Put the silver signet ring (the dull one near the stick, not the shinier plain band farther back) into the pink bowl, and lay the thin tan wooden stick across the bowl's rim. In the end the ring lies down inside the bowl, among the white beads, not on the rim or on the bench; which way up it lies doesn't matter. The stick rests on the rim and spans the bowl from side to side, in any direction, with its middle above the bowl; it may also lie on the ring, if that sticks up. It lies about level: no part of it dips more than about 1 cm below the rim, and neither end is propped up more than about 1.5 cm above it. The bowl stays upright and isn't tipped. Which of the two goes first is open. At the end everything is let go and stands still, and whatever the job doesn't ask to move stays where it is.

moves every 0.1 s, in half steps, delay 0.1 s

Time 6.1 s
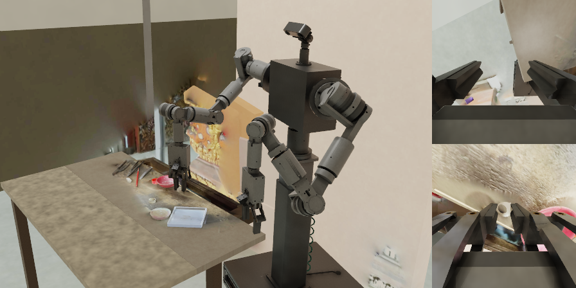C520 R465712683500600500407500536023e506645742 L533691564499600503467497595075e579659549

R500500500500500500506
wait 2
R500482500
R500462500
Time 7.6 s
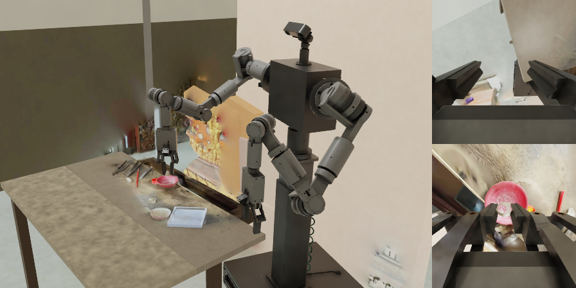C520 R449699700500600500400500506023e491644752 L533691564499600503467497595075e579659549

hold
hold
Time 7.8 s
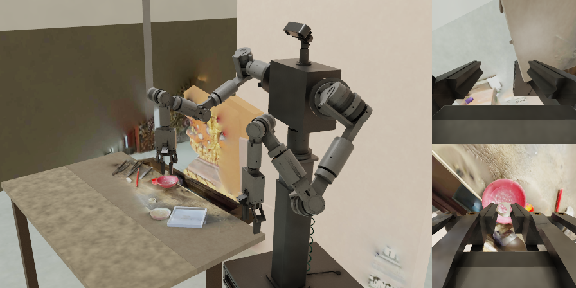C520 R449699700500600500400500506023e491644753 L533691564499600503467497595075e579659549

hold
R500516500
R498534499
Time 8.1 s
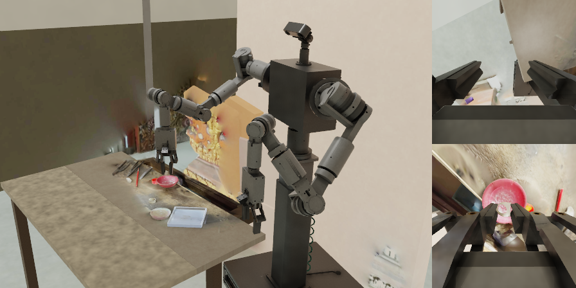C520 R449700700499600500400499506023e491645753 L533691564499600503467497595075e579659549

R500540500
R502538501
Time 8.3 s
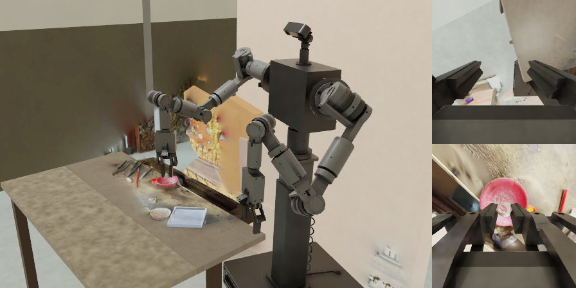C520 R449705700499600500400499506023e492646754 L533691564499600503467497595075e579659549

R502530501
R500522500
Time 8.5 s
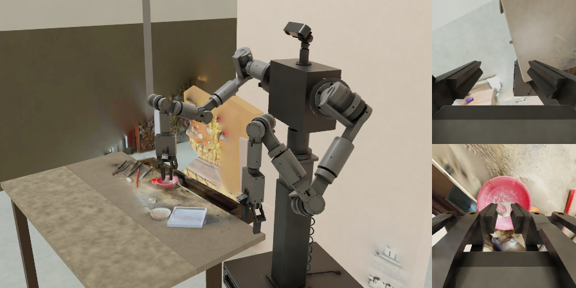C520 R449708700499600500400499506023e493648754 L533691564499600503467497595075e579659549

R500512500500500500514
R500504500500500500511
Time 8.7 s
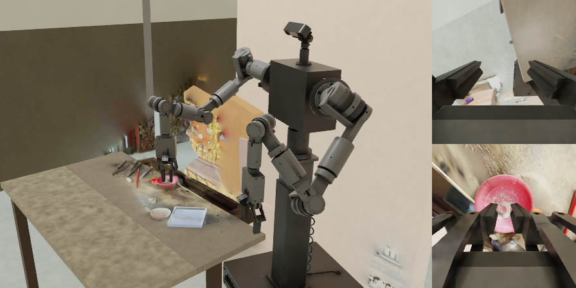C520 R449709700500600500400499506025e493648755 L533691564499600503467497595075e579659549

R500500500500500500508
hold
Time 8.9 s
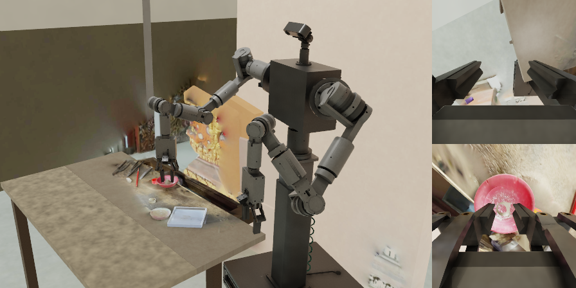C520 R449710700499600500400499506032e493648755 L533691564499600503467497595075e579659549

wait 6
R500476500
R500452500
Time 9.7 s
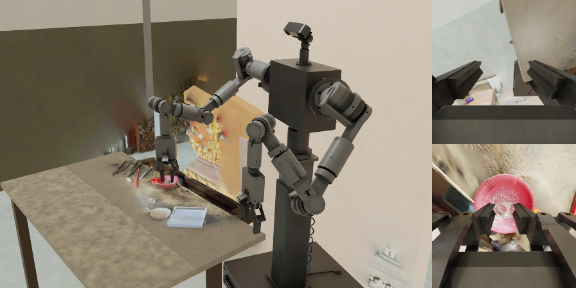C520 R450708701500600501400500506032e493647754 L533691564499600503467497595075e579659549

R520428486500484500500
R539414473500468500500
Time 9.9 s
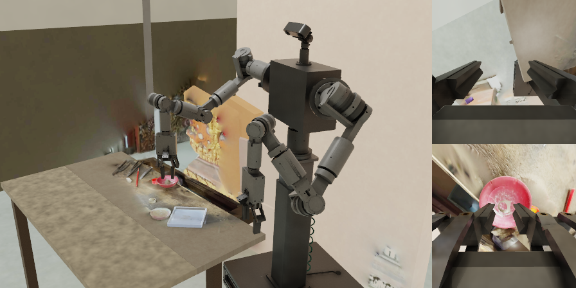C520 R451701700500600501400500502032e492645752 L533691564499600503467497595075e579659549

R568442449500454500500
R592476436500446500500
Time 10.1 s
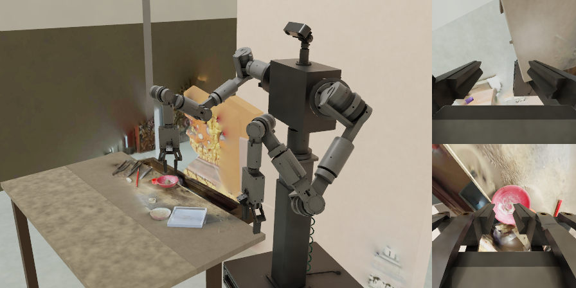C520 R455695696500600500401500490032e493643750 L533691564499600503467497595075e579659549

R590502440500442500495
R577514448500442500495
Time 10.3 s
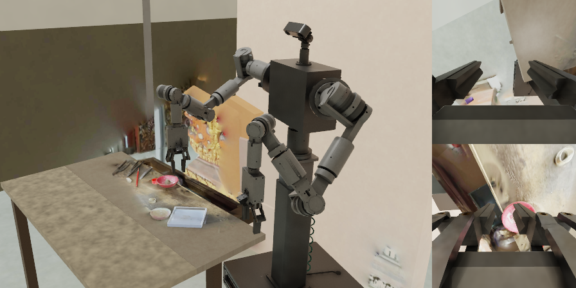C520 R468694688500600501407500463031e497643746 L533691564499600503467497595075e579659549

R547528468500452500491
R520538486500462500493
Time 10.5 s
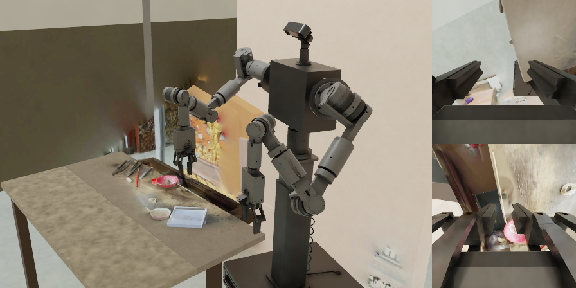C520 R474696684500600500416500446026e499644744 L533691564499600503467497595075e579659549

R507524498500480500495
R502506501
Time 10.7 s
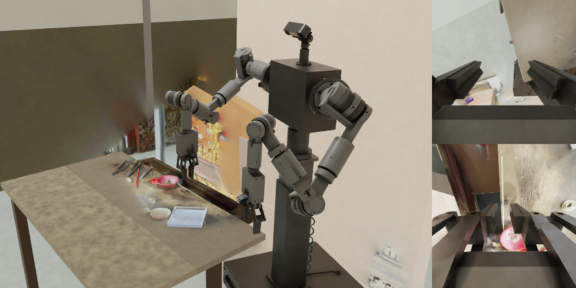C520 R474699684500600500421500439021e500645745 L533691564499600503467497595075e579659549

hold
hold
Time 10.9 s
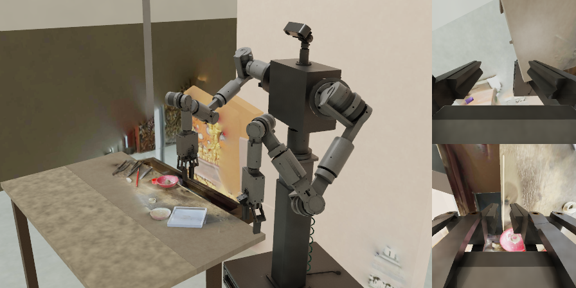C520 R474699684500600500421500439021e500645745 L533691564499600503467497595075e579659549

R497520501500500500495
R497538503500500500495
R499546504501502498493
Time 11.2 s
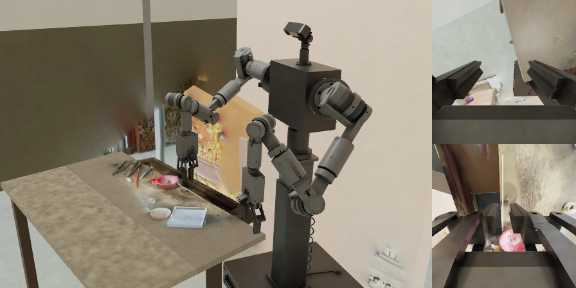C520 R474703684500600500421500439016e501646746 L533691564499600503467497595075e579659549

R500546500
R500540500
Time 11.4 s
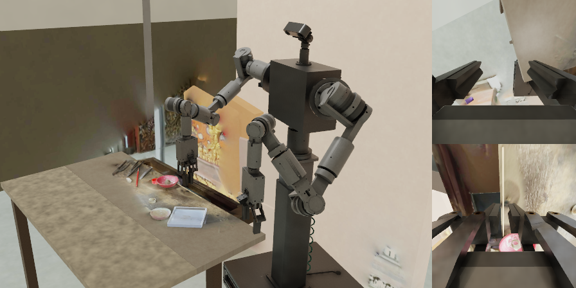C520 R474708684500600500421500439013e501648747 L533691564499600503467497595075e579659549

R499532502
R500524500
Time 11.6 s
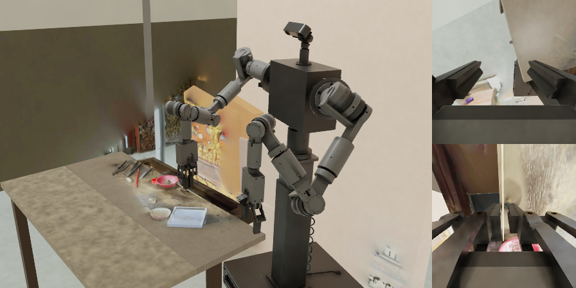C520 R474711684500600500421500439012e502649747 L533691564499600503467497595075e579659549

R500518500
R500510500
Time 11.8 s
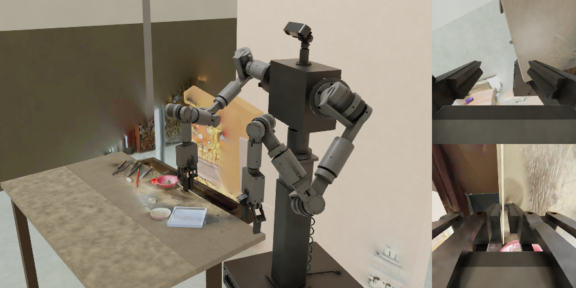C520 R474713683501600500421500439012e502650748 L533691564499600503467497595075e579659549

hold
hold
